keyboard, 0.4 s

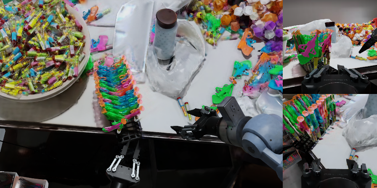R 111 1037 451, -55 71 44, 69 9 72, 67. L -21 1053 389, 27 10 96, 96 7 -28, 22. Camera 1093, 0 89 46, 100 0 0

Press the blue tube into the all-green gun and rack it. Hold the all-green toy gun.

R> d16 r2 w7 k3 e6 l2 L> d20 r6 w10 k7 e4
